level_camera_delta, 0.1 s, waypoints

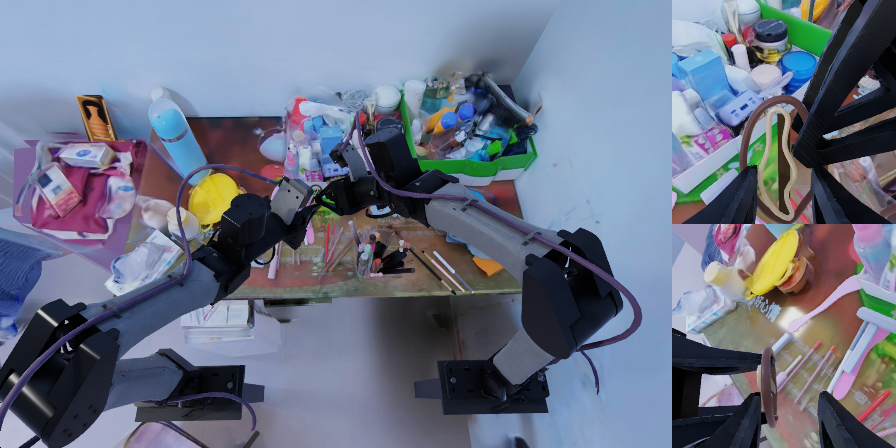R -21 668 366, -79 58 20, 57 57 59, 29. L -55 676 354, 61 39 69, 75 0 -66, 27. Camera 854, 0 91 42, 100 0 0

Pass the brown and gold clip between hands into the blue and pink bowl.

R494484507506499503500 L500499500500500500487
